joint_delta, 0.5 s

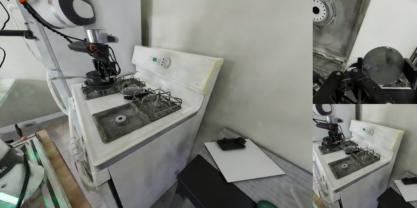R joints 8 -14 9 -144 0 132 10, 425 125 149, 2 -3 -100, -11 99 -3, 65. Camera 151 -411 353, 68 51 -53, 62 -78 5

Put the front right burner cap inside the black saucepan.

R523553543602518444598460
